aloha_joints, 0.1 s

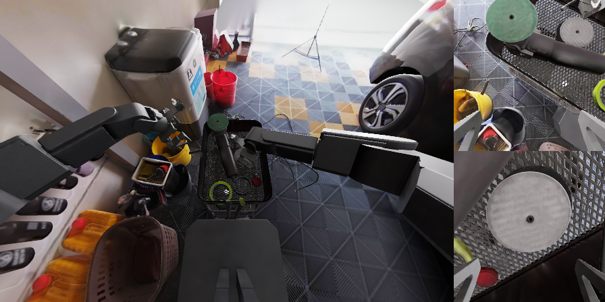R joints -47 21 86 -76 -47 -6 70, 527 -81 70, 10 -6 -99, 83 -55 11, 99. L joints 38 -49 -56 92 55 -22 -47, 557 199 213, 32 -47 -82, -84 -54 -1, 99. Torso joints 41. Base. Camera 218 25 656, 50 1 -87, 0 -100 -1
[0.668, -0.855, -0.973, 1.597, 0.960, -0.388, -0.823, 0.99, -0.814, 0.359, 1.504, -1.319, -0.827, -0.104, 1.217, 0.99, 0.041, 0.000, 0.000, 0.000]

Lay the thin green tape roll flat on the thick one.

[0.668, -0.855, -0.973, 1.597, 0.960, -0.388, -0.823, 1.00, -0.840, 0.392, 1.494, -1.443, -0.849, -0.110, 1.282, 0.91, 0.041, 0.000, 0.000, 0.000]
